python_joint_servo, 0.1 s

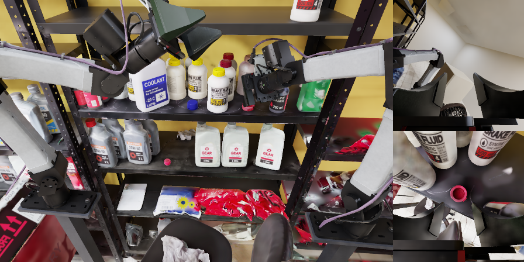R joints 34 92 66 -12 5 3, 377 -159 49, 70 38 -60, 48 -88 1, 64. L joints -68 78 59 54 18 -59, 75 -12 365, 0 -83 55, -69 40 60, 62. Camera -381 -48 460, 80 10 -59, 12 -99 -1
right.servo_j([0.593, 1.598, 1.153, -0.204, 0.082, 0.054])
right.gripper.move(0.064)
left.servo_j([-1.193, 1.364, 1.034, 0.949, 0.317, -1.032])
left.gripper.move(0.062)

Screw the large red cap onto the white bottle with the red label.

right.servo_j([0.587, 1.683, 1.178, -0.141, 0.078, 0.051])
right.gripper.move(0.063)
left.gripper.move(0.061)
